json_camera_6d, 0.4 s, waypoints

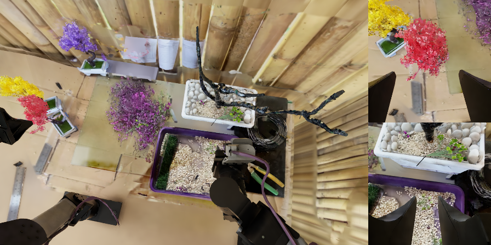R 113 75 573, 0 -78 63, 100 0 -1, 29. L -475 -11 554, 23 -54 81, 96 25 -10, 87. Camera 763, -1 -28 -96
{"right": {"position": [0.113, 0.075, 0.573], "rotation": [-0.007, -0.630, -0.776, 1.000, -0.003, -0.007], "gripper": 0.029}, "left": {"position": [-0.475, -0.011, 0.554], "rotation": [0.152, -0.806, -0.573, 0.962, 0.254, -0.102], "gripper": 0.087}}

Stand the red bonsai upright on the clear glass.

{"right": {"position": [0.113, 0.076, 0.574], "rotation": [-0.010, -0.635, -0.773, 1.000, -0.007, -0.007], "gripper": 0.030}, "left": {"position": [-0.465, -0.053, 0.629], "rotation": [0.102, -0.825, -0.556, 0.983, 0.169, -0.071], "gripper": 0.087}}
